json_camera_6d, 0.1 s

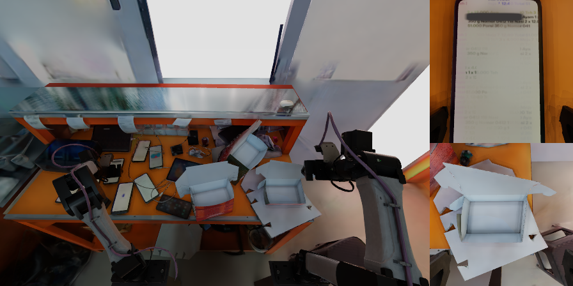R 376 106 627, 0 22 98, 100 1 0, 90. L -577 167 960, -7 21 98, 99 -11 9, 90. Camera 846, 0 -67 -74
{"right": {"position": [0.376, 0.106, 0.627], "rotation": [0.010, -0.976, 0.217, 1.000, 0.010, -0.004], "gripper": 0.090}, "left": {"position": [-0.577, 0.167, 0.960], "rotation": [-0.122, -0.972, 0.203, 0.990, -0.106, 0.091], "gripper": 0.090}}

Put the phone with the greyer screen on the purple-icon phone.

{"right": {"position": [0.376, 0.106, 0.627], "rotation": [0.010, -0.976, 0.218, 1.000, 0.010, -0.004], "gripper": 0.090}, "left": {"position": [-0.579, 0.168, 0.967], "rotation": [-0.120, -0.973, 0.199, 0.990, -0.103, 0.094], "gripper": 0.090}}
